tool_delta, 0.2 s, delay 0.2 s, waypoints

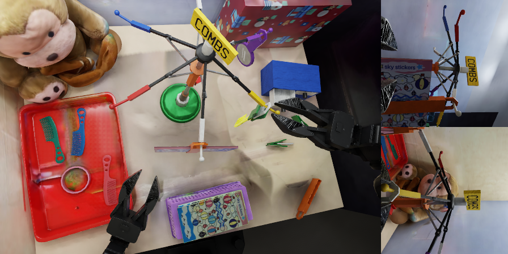R 280 434 129, -93 9 35, 35 1 94, 25. L -14 554 -24, 35 -35 87, 92 -5 -39, 36. Camera 731, 17 97 18, 99 -17 0

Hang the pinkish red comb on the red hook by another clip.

R512591512522500496499 L500500500501500499501
